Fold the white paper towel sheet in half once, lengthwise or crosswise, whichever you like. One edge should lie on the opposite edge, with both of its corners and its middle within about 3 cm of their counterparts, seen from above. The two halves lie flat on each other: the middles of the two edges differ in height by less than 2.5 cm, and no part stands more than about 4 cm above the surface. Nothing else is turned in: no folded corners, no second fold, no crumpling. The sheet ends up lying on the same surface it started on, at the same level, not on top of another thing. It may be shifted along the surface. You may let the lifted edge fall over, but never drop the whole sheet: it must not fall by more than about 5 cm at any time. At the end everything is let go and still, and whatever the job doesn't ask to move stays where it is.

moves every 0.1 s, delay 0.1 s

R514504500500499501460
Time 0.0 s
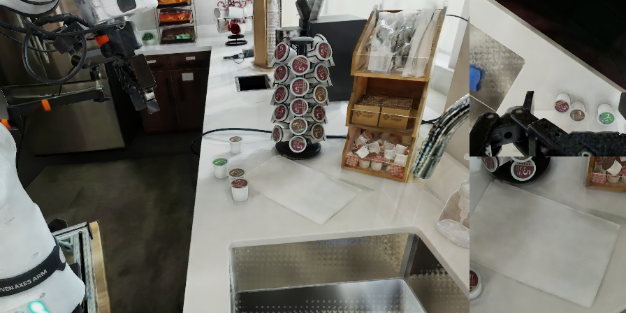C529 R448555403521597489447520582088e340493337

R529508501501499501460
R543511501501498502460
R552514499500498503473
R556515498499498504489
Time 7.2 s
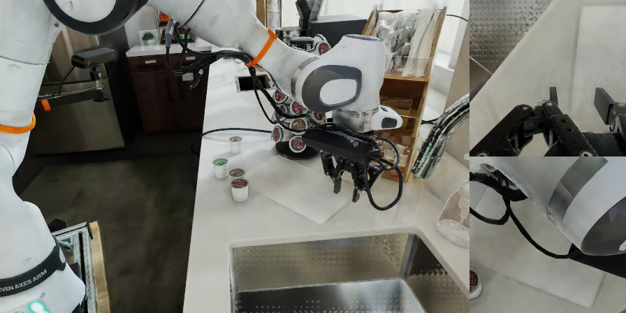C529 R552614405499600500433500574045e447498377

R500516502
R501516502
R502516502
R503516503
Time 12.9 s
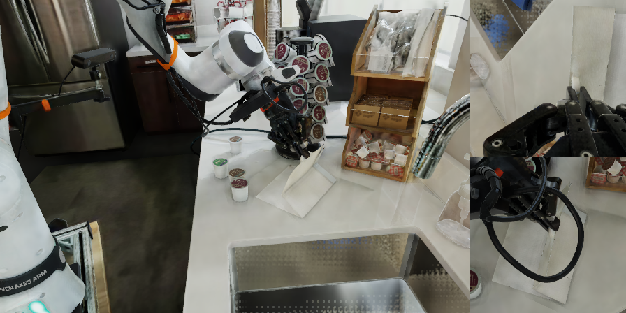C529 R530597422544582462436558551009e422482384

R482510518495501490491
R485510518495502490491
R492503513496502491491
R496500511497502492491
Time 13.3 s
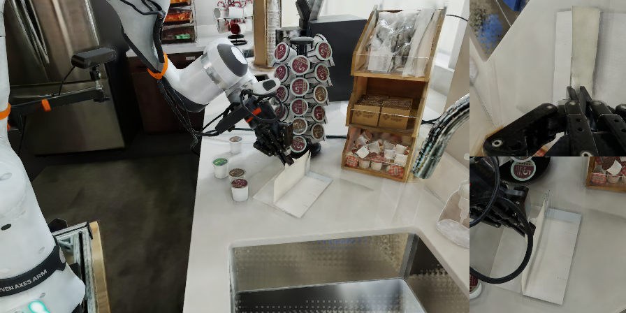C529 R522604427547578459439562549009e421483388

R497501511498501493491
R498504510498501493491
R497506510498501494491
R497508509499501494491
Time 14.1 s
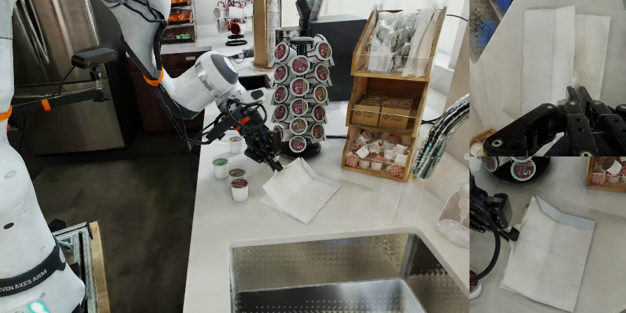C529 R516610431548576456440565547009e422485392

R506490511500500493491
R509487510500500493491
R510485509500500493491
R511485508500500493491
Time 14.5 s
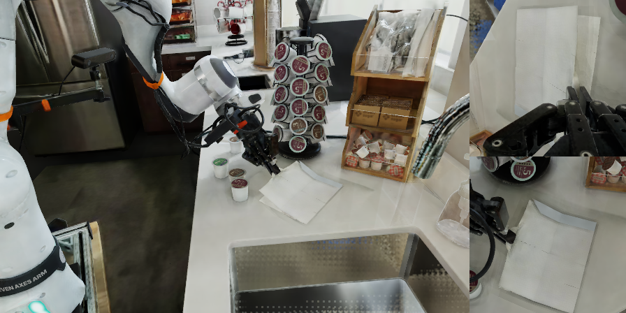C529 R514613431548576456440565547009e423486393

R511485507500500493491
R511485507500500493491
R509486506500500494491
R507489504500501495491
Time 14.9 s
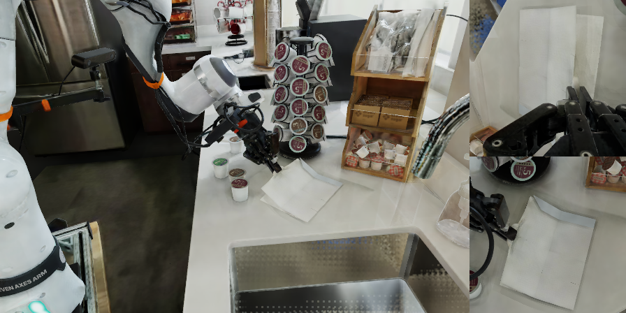C529 R516611433550575457442566547009e423486394

R504492501500501497491
R502496499
R500498498
R500499498
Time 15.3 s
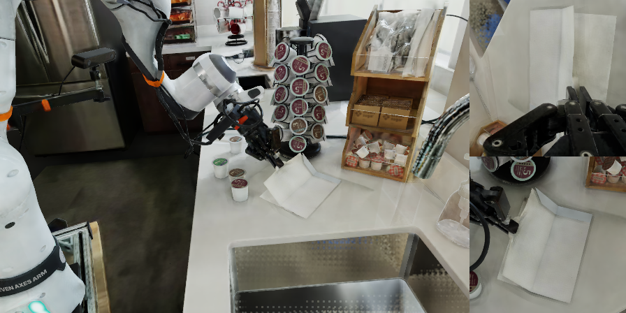C529 R517609434553573456445568547009e422486394

hold
hold
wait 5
R498501501500499500526
R496502502500499500526
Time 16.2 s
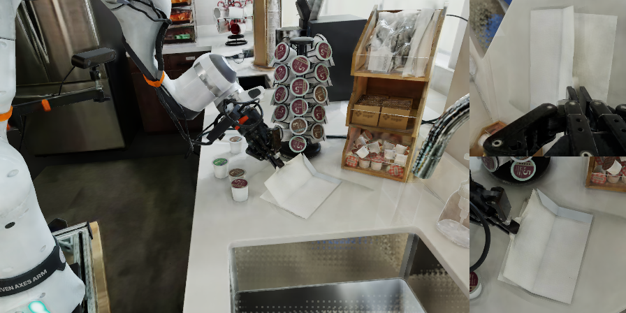C529 R517609433553573456445569547009e422486394

R495502503500500500526
R493502504500500500516
R485492504501500502540
R477482505502500503540
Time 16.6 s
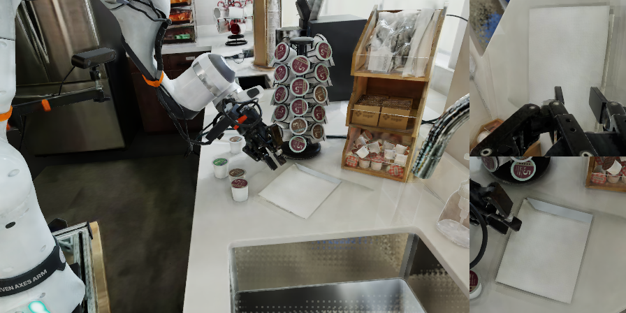C529 R517609435553573457445569547035e421486394

R468463500504501507540
R460449493506501510540
R466457490505500510528
R475472489504500508515
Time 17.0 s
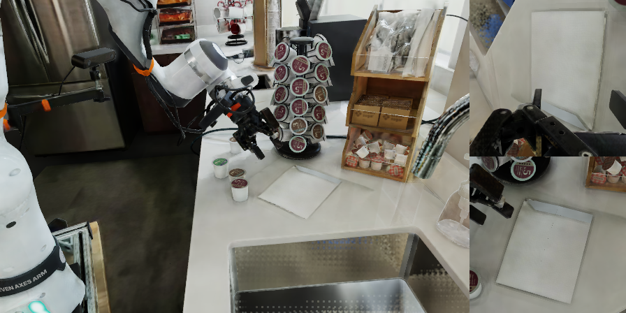C529 R512599437551575459443566550080e417482390

R481491490502500506500
R486505493501500506500
R489510496500500506500
R492510499500500505500
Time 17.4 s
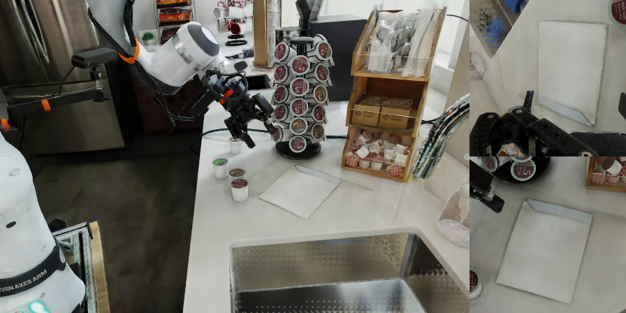C529 R508592434550577461442564551088e411478383

R495506500501500504500
R498504501
R500502501
R501501502
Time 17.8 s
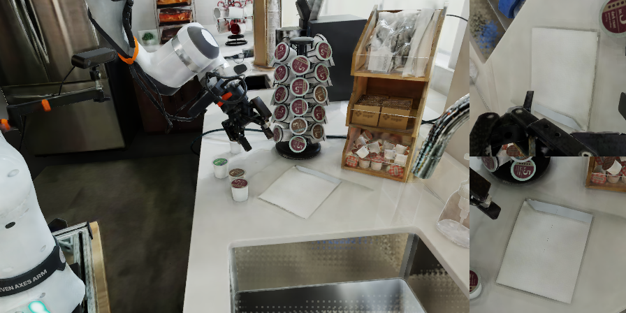C529 R506594434547579460440561551088e411478383

R501501502
R501500502
hold
hold
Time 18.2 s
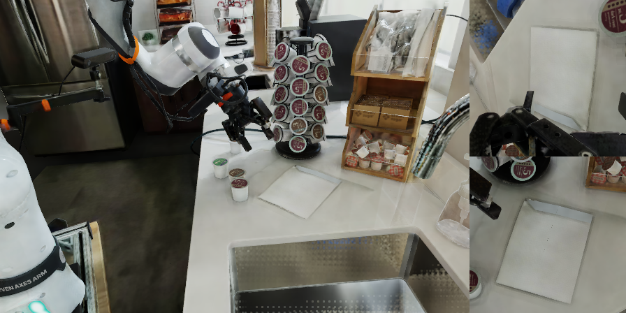C529 R506594434547579461439561551088e412478383

hold
hold
hold
hold
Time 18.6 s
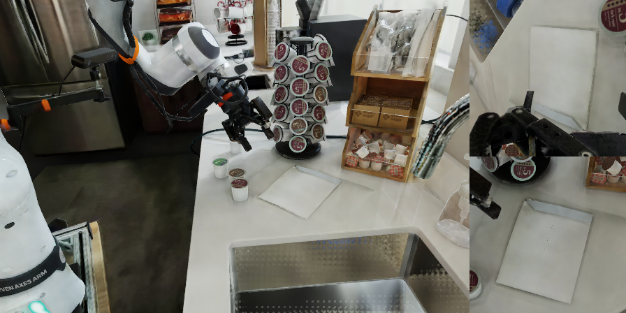C529 R506594434547579461439561551088e412478383

hold
hold
hold
hold
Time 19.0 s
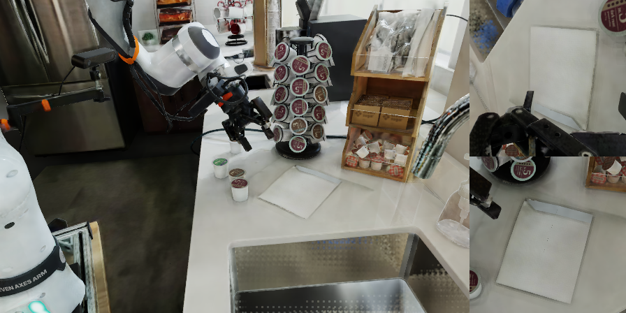C529 R506594434547579461439561551088e412478383

hold
hold
hold
hold
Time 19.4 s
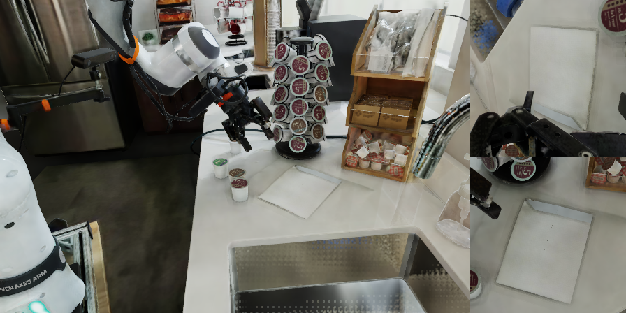C529 R506594434547579461439561551088e412478383

done
